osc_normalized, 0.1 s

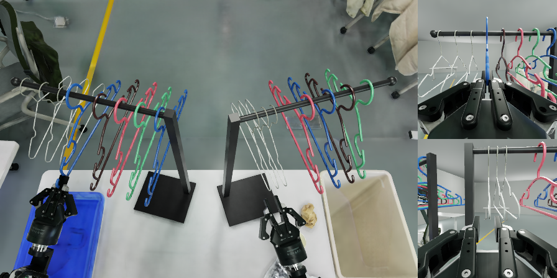R 408 -184 409, 90 33 28, 35 -94 0, 25. L 442 381 467, 92 -25 29, -26 -97 -1, 6. Camera 159 -25 1223, 48 2 -88, 2 -100 -1

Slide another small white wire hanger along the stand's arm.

[0.000, 0.000, 0.000, 0.000, 0.000, 0.000, 0.44, 0.022, -0.002, -0.046, -0.007, -0.010, 0.001, 1.00]
